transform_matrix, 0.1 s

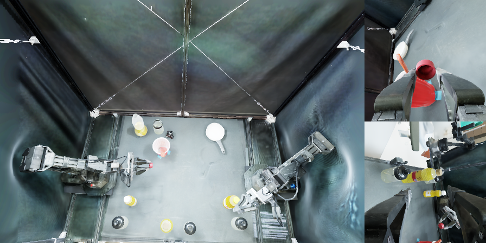R -169 -238 324, -56 72 -40, 7 52 85, 50. L 48 171 153, 13 -95 -29, -69 12 -71, 28. Camera -221 8 1250, 44 -1 -90, 3 -100 2
right matrix: -0.823 0.070 -0.564 -0.169 -0.451 0.523 0.723 -0.238 0.345 0.850 -0.399 0.324; gripper: 0.050
left matrix: -0.712 -0.690 0.130 0.048 -0.292 0.122 -0.949 0.171 0.639 -0.713 -0.289 0.153; gripper: 0.028

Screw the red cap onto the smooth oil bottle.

right matrix: -0.865 0.124 -0.486 -0.149 -0.381 0.469 0.797 -0.210 0.327 0.874 -0.359 0.316
left matrix: -0.652 -0.753 0.090 0.037 -0.233 0.086 -0.969 0.151 0.721 -0.653 -0.232 0.163; gripper: 0.000
